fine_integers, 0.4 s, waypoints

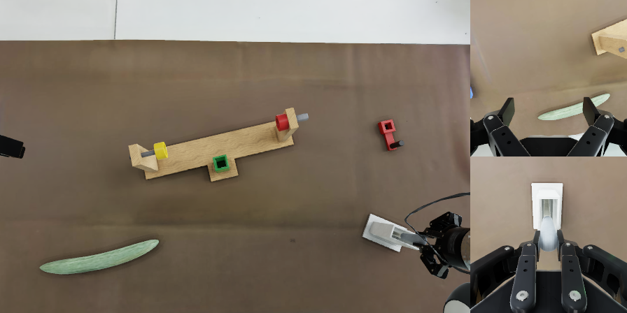R 359 -407 174, -2 2 -100, -92 38 2, 23. L 545 444 339, -4 2 -100, -17 -99 -2, 87. Camera 454 24 877, 14 -1 -99, -1 -100 1
35938,-40731,17443,17411,-26070,-382,2312,54528,44359,33858,-31090,2644,707,8730

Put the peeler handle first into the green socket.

35444,-41352,24129,17433,-26164,-4,17,52667,40692,33451,-33006,1923,82,7960
